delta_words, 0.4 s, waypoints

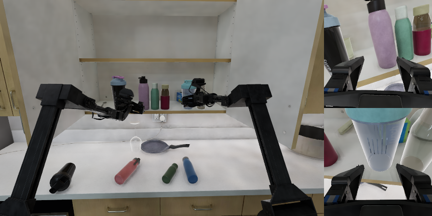R 172 245 1017, -14 35 93, 99 0 15, 68. L -145 211 947, 24 -12 96, 95 22 -21, 68. Camera 627, 0 25 97, 100 0 0

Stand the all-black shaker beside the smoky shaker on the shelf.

R left 8 near 53 tipnear 2 tipleft 2 open 1 L left 20 down 48 near 15 tipnear 8 ccw 1 tipleft 19 open 1
